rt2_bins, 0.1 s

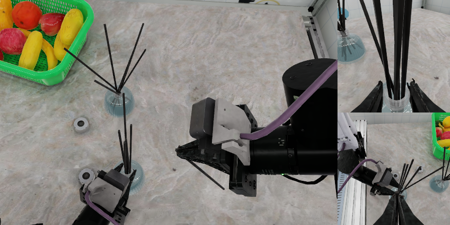R 142 -70 315, 17 82 -55, 99 -16 6, 3. L 180 24 74, 85 -48 -21, -50 -87 -1, 28. Camera 4 -5 708, 45 -9 -89, -3 -100 9

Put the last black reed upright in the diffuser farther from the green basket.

0 128 129 134 142 126 127 255 128 128 128 128 128 128 205
